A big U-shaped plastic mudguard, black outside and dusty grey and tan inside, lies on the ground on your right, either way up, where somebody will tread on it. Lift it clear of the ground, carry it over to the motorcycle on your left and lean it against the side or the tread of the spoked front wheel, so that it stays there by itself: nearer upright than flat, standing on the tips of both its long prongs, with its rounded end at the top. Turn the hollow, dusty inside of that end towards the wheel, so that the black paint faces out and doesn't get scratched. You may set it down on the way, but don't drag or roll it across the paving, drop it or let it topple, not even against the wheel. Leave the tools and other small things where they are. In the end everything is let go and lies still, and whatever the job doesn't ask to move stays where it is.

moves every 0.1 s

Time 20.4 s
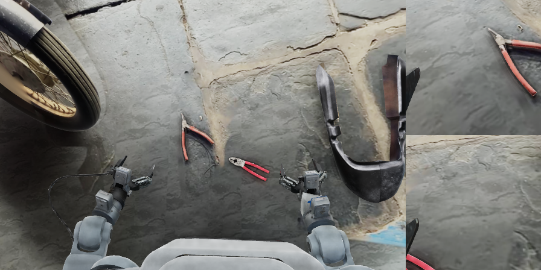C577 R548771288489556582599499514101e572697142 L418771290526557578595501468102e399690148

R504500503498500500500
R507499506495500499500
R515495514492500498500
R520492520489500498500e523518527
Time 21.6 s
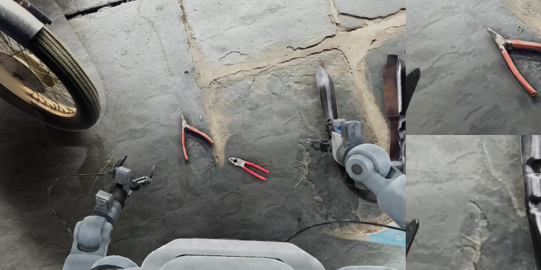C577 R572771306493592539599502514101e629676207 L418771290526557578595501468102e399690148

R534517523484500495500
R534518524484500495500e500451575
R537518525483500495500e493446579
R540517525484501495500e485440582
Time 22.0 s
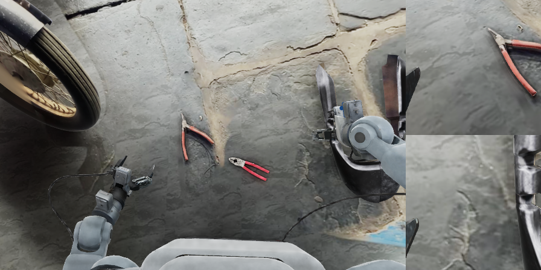C577 R576778311493597522599504516101e630663229 L418771290526557578595501468102e399690148

R543513525486501494500e481442575
R547508526488502493500e477445568
R546504524491502493500e476453556
R537502520494502494500e479467540
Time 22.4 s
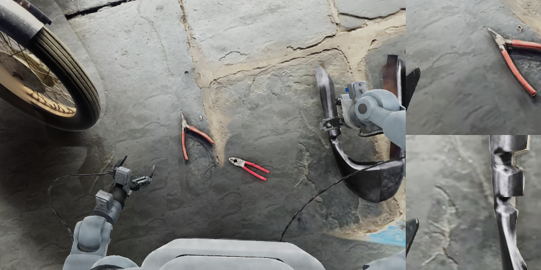C577 R586782317497600507599502515101e624648251 L418771290526557578595501468102e399690148

R523503511496501496500
R511504505496500498500
R506503504e488489517
R507502505498500499500
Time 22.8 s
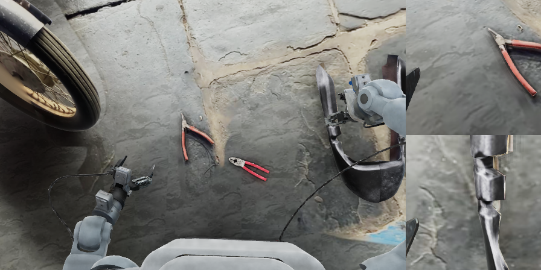C577 R590783319499600503599501515101e619643259 L418771290526557578595501468102e399690148

R508503504497500499500
R507504505497501499500e485492518
R506502504
R506500503
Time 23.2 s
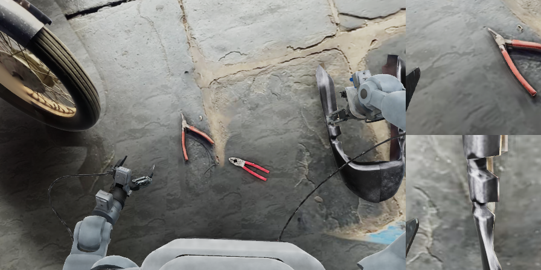C577 R592785321500600499599500514101e615641264 L418771290526557578595501468102e399690148

R502500501e496496504
Re496496504
hold
hold
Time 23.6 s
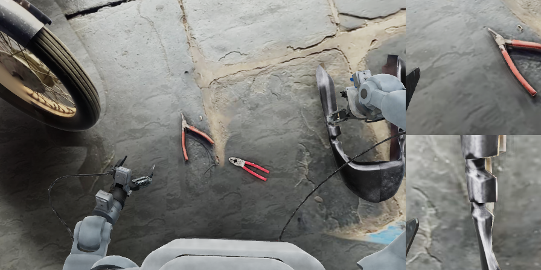C577 R593785321500600499599500514101e614640265 L418771290526557578595501468102e399690148

hold
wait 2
R500505499500500500487
R500510499500499500487
R501522496499499500490e486505515
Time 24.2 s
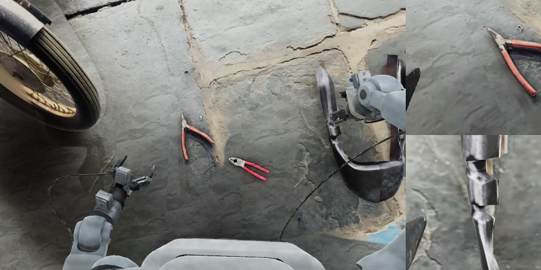C577 R592787321499600500599501514090e613642267 L418771290526557578595501468102e399690148

R502530495e482509519
R504535494
R505537494
R503538495
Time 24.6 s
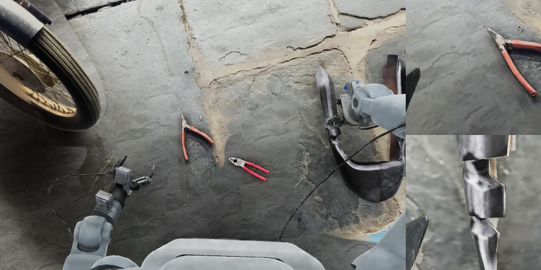C577 R593801319500600499599501515089e607648273 L418771290526557578595501468102e399690148

R502537497
R500534500e482524512
R501530500e482521511
R503522500
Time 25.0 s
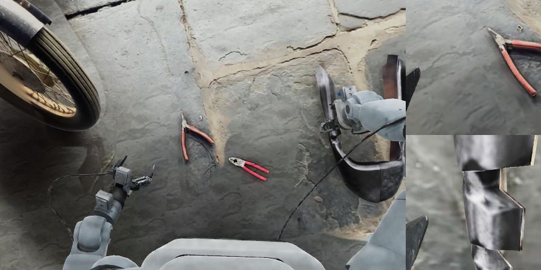C577 R592812319499600499599501515089e601657276 L418771290526557578595501468102e399690148

R505518498
R502516499
R500515499
R499512500
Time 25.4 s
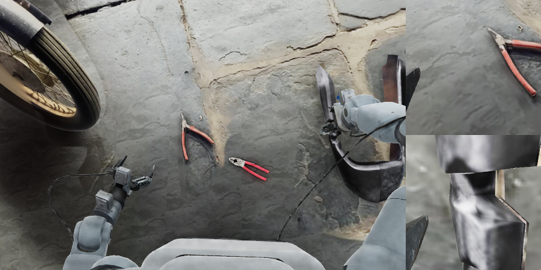C577 R593819318500600499599500515089e598663277 L418771290526557578595501468102e399690148

R499509501e489505506
R499506501e490502506
R502506500
R502507500
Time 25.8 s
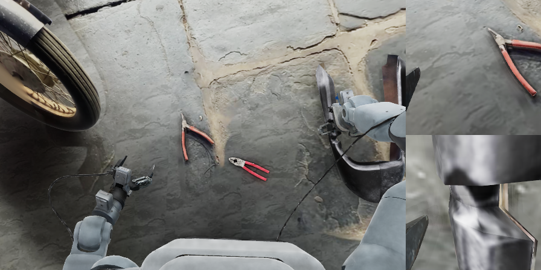C577 R593822319500600499599500515089e595665279 L418771290526557578595501468102e399690148

R500509498
R499507498
R499503500
Re496499503
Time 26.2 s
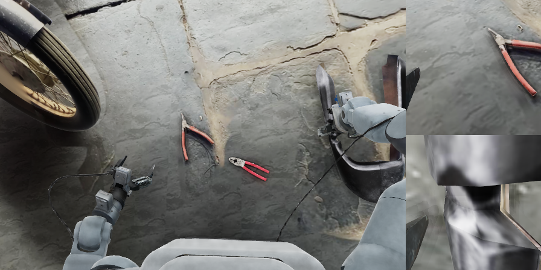C577 R593824318500600499599500515089e594666279 L418771290526557578595501468102e399690148

Re496499503
hold
hold
hold
